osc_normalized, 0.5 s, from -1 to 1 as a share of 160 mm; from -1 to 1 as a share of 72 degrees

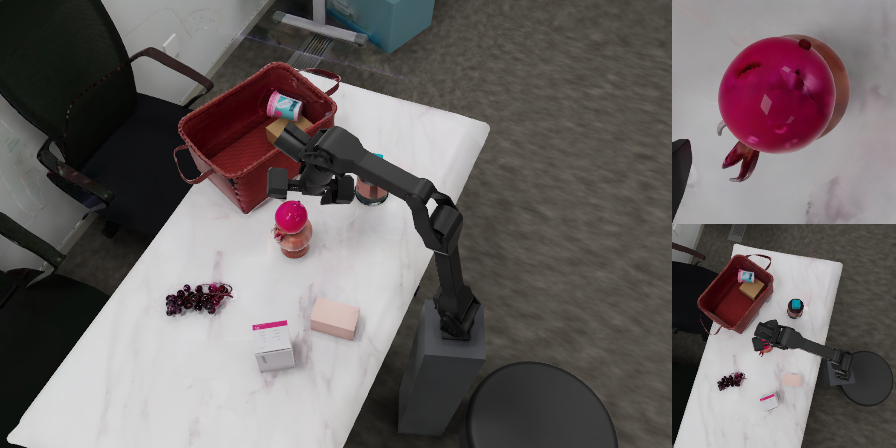R 370 -182 221, 30 -15 -94, -95 -17 -27, 85. Camera 229 579 1298, 5 -55 -84, -100 -9 0

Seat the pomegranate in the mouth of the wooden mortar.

[-0.025, 0.013, 0.044, -0.003, -0.002, -0.007, -1.00]
